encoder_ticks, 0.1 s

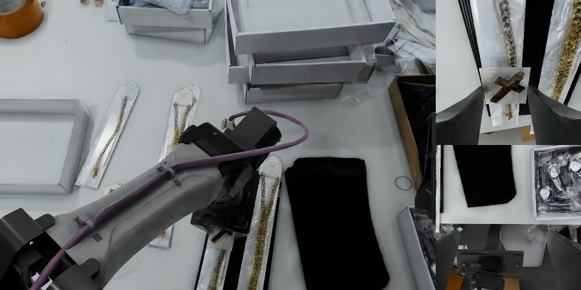R joints -10 86 111 -88 -5 -10, 274 -270 304, 45 1 -89, 3 -100 1, 87. L joints -36 117 89 -55 0 -27, 298 -11 46, 9 -7 -99, -16 -99 5, 43. Camera 108 -15 703, 47 3 -88, 7 -100 0
1932,3027,3306,1044,1993,1929,87,1633,3384,3065,1419,2051,1737,43

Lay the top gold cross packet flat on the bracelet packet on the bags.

1932,3027,3306,1044,1993,1929,87,1624,3386,3075,1418,2022,1726,37
